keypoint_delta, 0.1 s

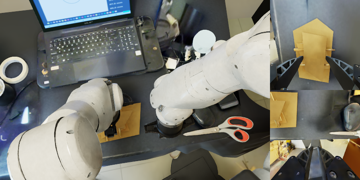R 103 863 138, 4 98 -21, 98 0 18, 15. L -83 929 210, 0 100 2, -16 -2 99, 68. Camera 965, 0 94 33, 100 0 0

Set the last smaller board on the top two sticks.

R500500500495500499504500500 L497491498499500505500500496
